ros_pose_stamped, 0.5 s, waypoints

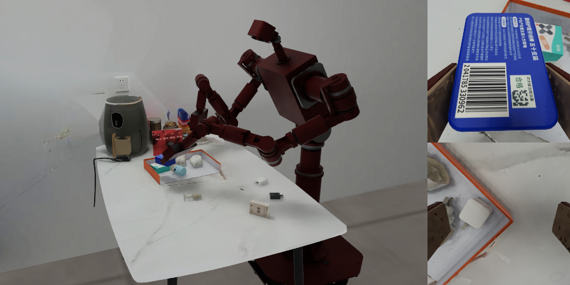R 372 -289 120, 12 -10 -99, -62 -78 0, 74. L 578 -61 111, 36 -65 -66, -87 -49 1, 56. Camera 986 1678 841, -32 -88 -34, -94 34 0
right_pose: {position: {x: 0.3719, y: -0.2886, z: 0.1200}, orientation: {x: 0.941, y: -0.328, z: 0.075, w: 0.028}}
right_gripper: {position: 0.0737}
left_pose: {position: {x: 0.5781, y: -0.0614, z: 0.1111}, orientation: {x: 0.789, y: -0.457, z: 0.352, w: 0.210}}
left_gripper: {position: 0.0557}

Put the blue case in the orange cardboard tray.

right_pose: {position: {x: 0.3719, y: -0.2886, z: 0.1200}, orientation: {x: 0.941, y: -0.328, z: 0.075, w: 0.027}}
left_pose: {position: {x: 0.5736, y: -0.0821, z: 0.1210}, orientation: {x: 0.785, y: -0.458, z: 0.361, w: 0.210}}
left_gripper: {position: 0.0450}
